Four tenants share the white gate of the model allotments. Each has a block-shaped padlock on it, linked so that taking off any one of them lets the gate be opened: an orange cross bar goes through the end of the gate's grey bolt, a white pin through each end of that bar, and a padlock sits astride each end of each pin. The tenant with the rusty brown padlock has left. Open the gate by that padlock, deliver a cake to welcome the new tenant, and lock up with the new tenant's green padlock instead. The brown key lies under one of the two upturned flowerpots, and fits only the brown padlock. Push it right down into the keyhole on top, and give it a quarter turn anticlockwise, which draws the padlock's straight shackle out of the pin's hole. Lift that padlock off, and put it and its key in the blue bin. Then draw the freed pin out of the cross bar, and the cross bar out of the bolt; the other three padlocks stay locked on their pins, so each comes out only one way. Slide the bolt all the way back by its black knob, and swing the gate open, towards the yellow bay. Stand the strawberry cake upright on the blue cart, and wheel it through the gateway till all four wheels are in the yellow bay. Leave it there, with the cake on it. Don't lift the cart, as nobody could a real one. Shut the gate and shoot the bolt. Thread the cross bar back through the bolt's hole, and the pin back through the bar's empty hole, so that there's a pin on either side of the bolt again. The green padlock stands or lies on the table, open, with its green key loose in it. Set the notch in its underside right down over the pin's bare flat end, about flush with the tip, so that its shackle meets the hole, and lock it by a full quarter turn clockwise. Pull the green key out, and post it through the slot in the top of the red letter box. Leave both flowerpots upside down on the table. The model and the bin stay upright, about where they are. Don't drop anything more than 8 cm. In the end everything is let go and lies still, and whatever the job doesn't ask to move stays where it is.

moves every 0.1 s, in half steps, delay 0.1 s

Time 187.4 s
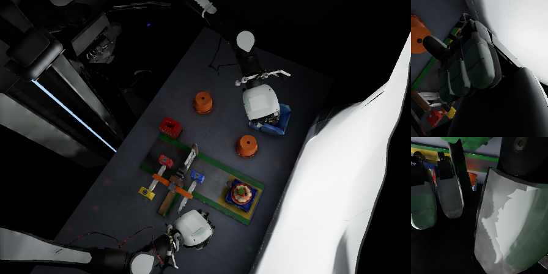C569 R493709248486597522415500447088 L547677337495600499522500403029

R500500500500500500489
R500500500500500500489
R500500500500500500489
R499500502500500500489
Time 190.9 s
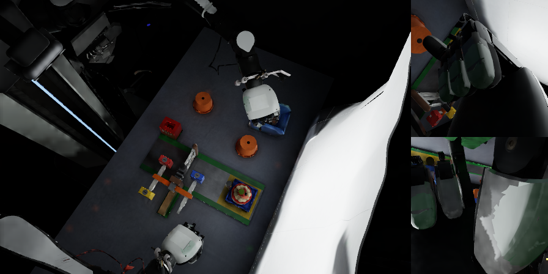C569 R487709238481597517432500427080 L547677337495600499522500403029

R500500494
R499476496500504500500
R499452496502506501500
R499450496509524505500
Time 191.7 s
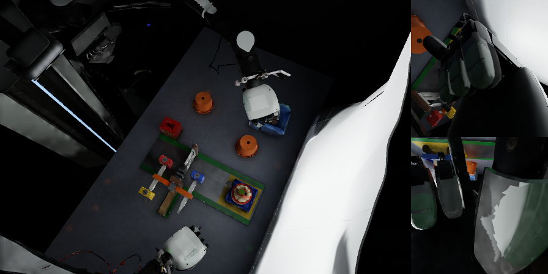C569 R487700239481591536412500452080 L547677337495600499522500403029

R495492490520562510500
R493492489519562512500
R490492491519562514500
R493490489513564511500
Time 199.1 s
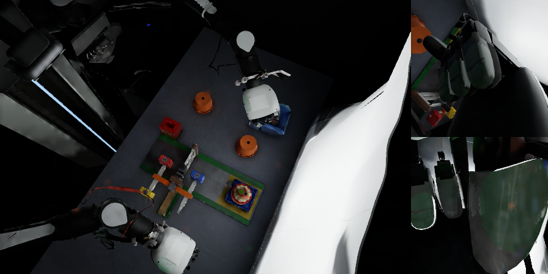C569 R484684241521595523422502562039 L547677337495600499522500403029

R511464552460490533490
R513482557467492525490
R507496557467492525490
R505502556466492527490
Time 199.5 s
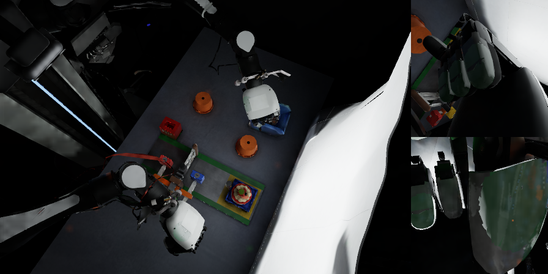C569 R484678247500600499418501558039 L547677337495600499522500403029

R507504559464490526490
R508506561463490524490
R506506567459490525490
R502508572455488530490
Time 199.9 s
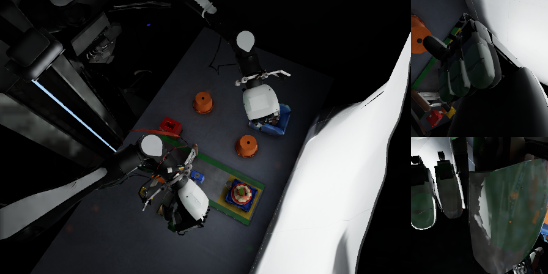C569 R485677256481593469415500552039 L547677337495600499522500403029

R503522562468490521490
R504538547484494510490
R502526521492498504490
R501508503
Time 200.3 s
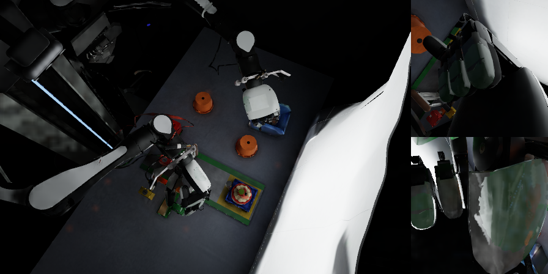C569 R485681266473583451412499547039 L547677337495600499522500403029

R503498499
R503496499
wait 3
R501504498499498502490
R499512497501498503490
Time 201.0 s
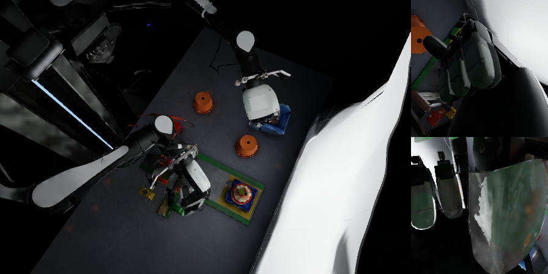C569 R485682266472582450412499548039 L547677337495600499522500403029

R499510497
R499506497
R499508497
R499510497
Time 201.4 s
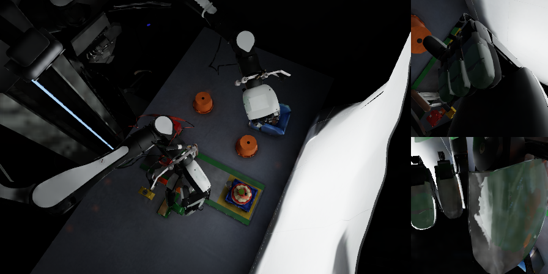C569 R485683266471582450412497547039 L547677337495600499522500403029

R500512500
R500514500
R500518500
R500522500502498501490
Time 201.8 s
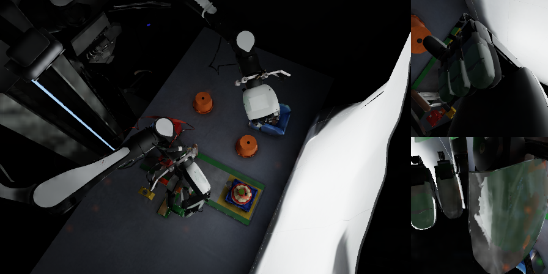C569 R485685265471582450412498548039 L547677337495600499522500403029

R499524502504498499490
R500522500506500495490
R501514498
R498506499
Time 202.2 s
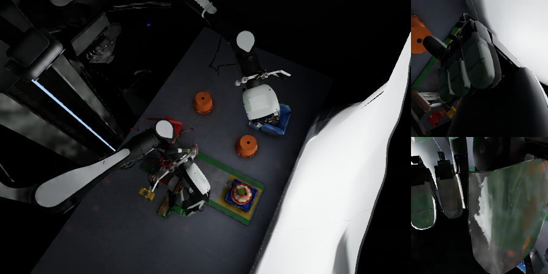C569 R485689266473584453412498547039 L547677337495600499522500403029

hold
hold
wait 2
R501502498500500500528
R501502498500500500528
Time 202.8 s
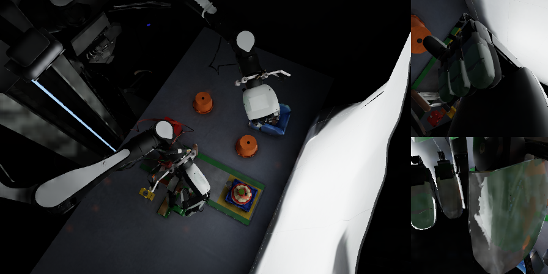C569 R485689265473584453412498547039 L547677337495600499522500403029

R500500500500500500521
R498502499501500503513
R498502499501500503509
R500500500500500500507
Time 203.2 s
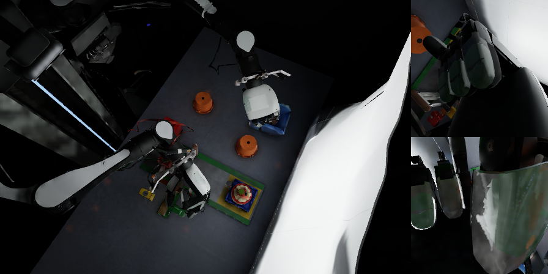C569 R485689265473584453412498547053 L547677337495600499522500403029

R499500502500500500506
R499502502500500500505
R499502502502500501505
R499502502502500501505
R499500502500500500505
R499488502508482494505
R499476502518466489500
R495470496527452488500
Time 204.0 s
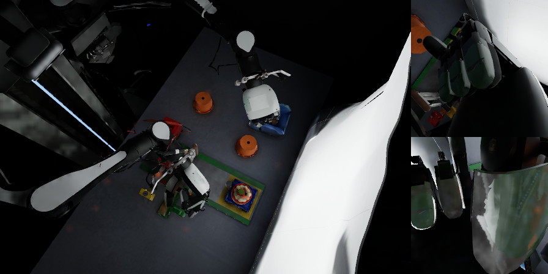C569 R485688266478586454408498540055 L547677337495600499522500403029

R493470489531446487500
R488478486533444489500
R485482483534446492500
R486486483535446496500
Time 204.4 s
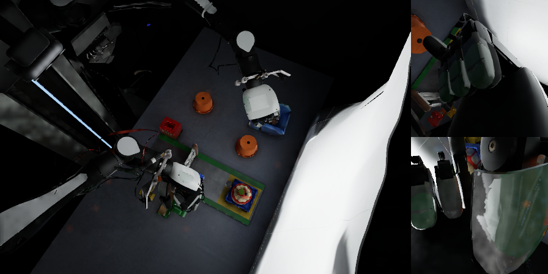C569 R486684267501595470400502503056 L547677337495600499522500403029

R487488481532446498500
R490490480532450498500
R491494481530454497500
R494496479527458502500
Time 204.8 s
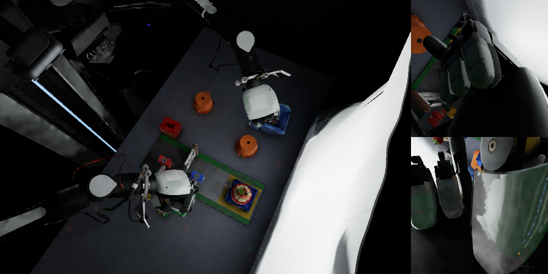C569 R485682267510599496406508466056 L547677337495600499522500403029

R495500477522460509500
R498500480520456515500
R502498482520452517500
R504498487522454517500
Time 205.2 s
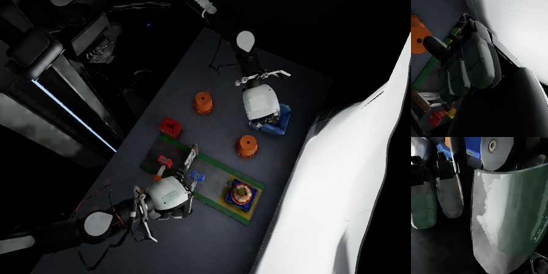C569 R483682265501599515420510440056 L547677337495600499522500403029

R506502494522454515500
R507502498520458515500
R508502501519462514500
R510500503510478507500
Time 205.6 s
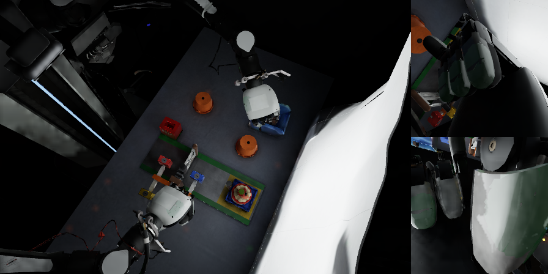C569 R482682263484595526441512420056 L547677337495600499522500403029

R509502505503492503500
R505500506
R502498507
R503498505
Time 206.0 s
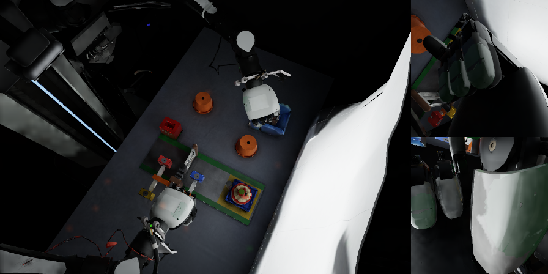C569 R483682264480594528445513417056 L547677337495600499522500403029

R503498503
R501500503
R501500504
R501498504
R501498504
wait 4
R499502497508502496495
R495504494514502494495
R492506491509502499492
R495506488501502503492
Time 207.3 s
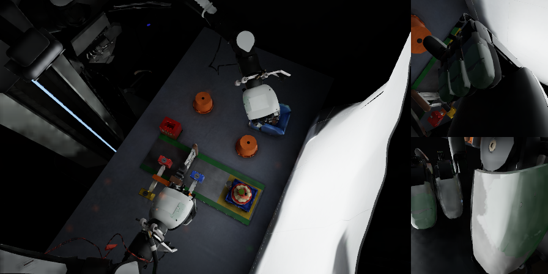C569 R483682265482592534446520418055 L547677337495600499522500403029

R499502496500500500492
R501502498500500500492
R500500500501518503492
R501500498503538503492
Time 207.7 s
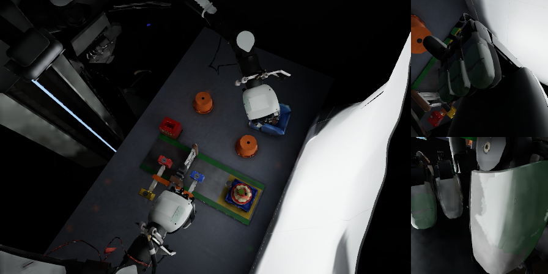C569 R483683263483592534444519420046 L547677337495600499522500403030

R494500498503546505492
R490502497502548507492
R492500498503548505492
R492502499503548505492
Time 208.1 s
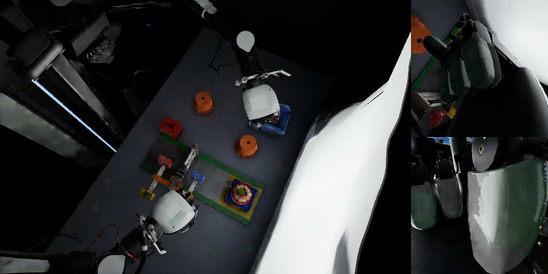C569 R484682263492591541421519442036 L547677337495600499522500403030

R492502499502548507492
R491502501501548509492
R491502501501544511492
R491502503500540515492
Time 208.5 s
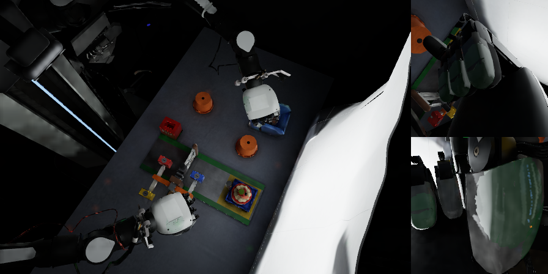C569 R484682263502590544407517469027 L547677337495600499522500403030

R497500503499532510492
R499500504498524506492
R499500504499522502492
R499500504501522498494
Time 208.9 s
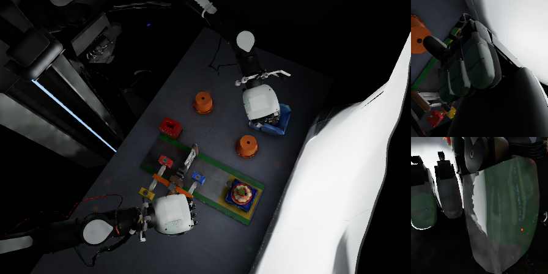C569 R483683262506590543401509494017 L547677337495600499522500403030

R499500504502534494495
R499502504502548494495
R497502503502560501495
R498502508503564505506
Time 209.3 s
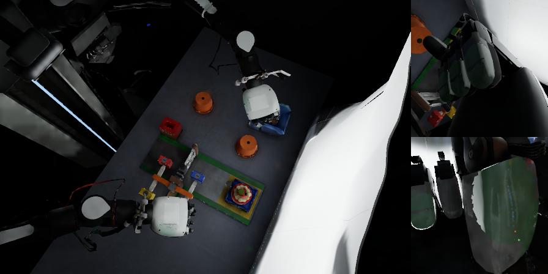C569 R484682262519589542402512518016 L547677337495600499522500403030

R500500513505566506500
R502500513505566506500
R504500514503558505500
R506500514503550505500
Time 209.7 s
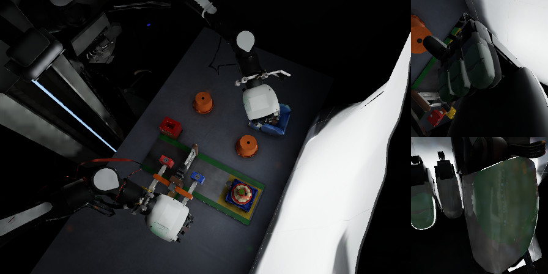C569 R482683261535588531424506565016 L547677337495600499522500403030

R507500511501526503500
R506500508500506500500
R503502505
hold
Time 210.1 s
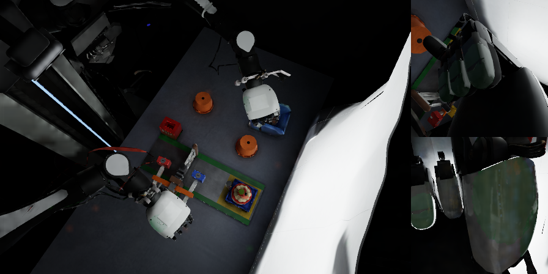C569 R483683263538589527436504577016 L547677337495600499522500403030

hold
R500500500500500500490
hold
hold
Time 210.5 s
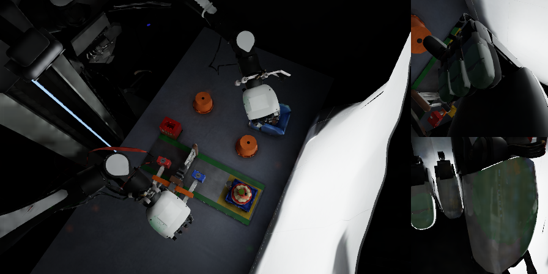C569 R483683263538589527436504577016 L547677337495600499522500403030

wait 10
R500500500500500500527
R499500502500500500527
R500500500500500500519
R500500500499500502512
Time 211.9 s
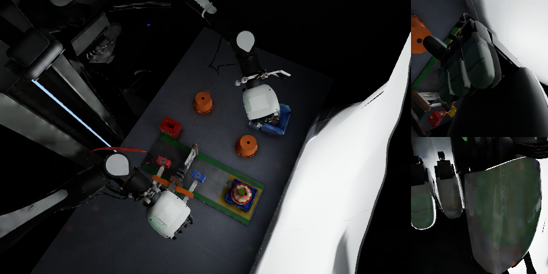C569 R483683263538589527436504577026 L547677337495600499522500403030

R500500500500500500508
R500500500500502500507
R500500500500500500506
R500500500500500500505
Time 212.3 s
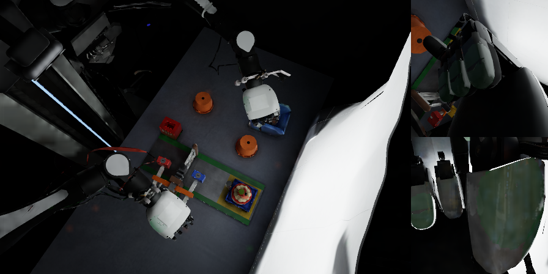C569 R483683263538589526436505577031 L547677337495600499522500403030

R500500500500500500505
R500500500500500500505
R500500500500500500505
R501500503500480500500
R501500503500458500500
R498500499500446500500
R495500496500444500500
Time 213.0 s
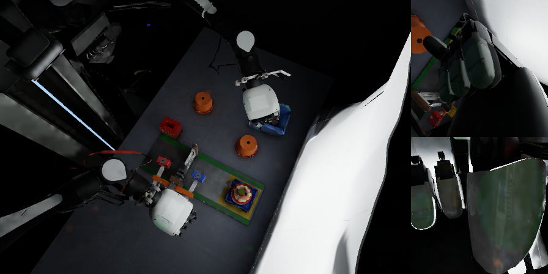C569 R484683265532589533422504563032 L547677337495600499522500403030

R495498494500448500500
R497498495500454500500
R499498496503474499500
R499500491503494499500
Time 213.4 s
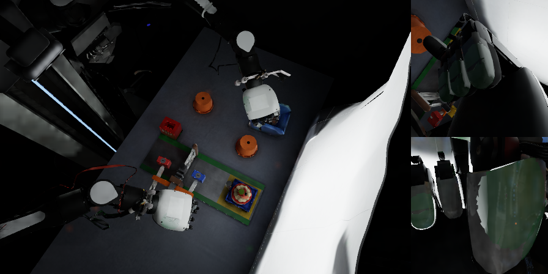C569 R484682266519589542406505532032 L547677337495600499522500403030

R498502493
R499502497
hold
hold
